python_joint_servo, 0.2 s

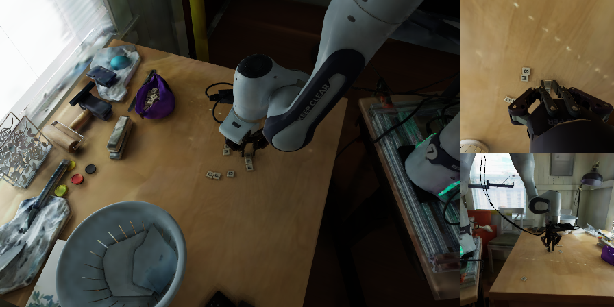R joints -10 26 -4 -134 4 161 -107, 492 -126 20, 0 -1 -100, -100 -1 0, 28. Camera 586 342 821, -4 -50 -86, -100 10 0
arm.servo_j([-0.173, 0.462, -0.069, -2.340, 0.064, 2.807, -1.861])
arm.gripper.move(0.028)

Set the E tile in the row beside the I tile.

arm.servo_j([-0.170, 0.381, -0.089, -2.382, 0.082, 2.765, -1.796])
arm.gripper.move(0.045)
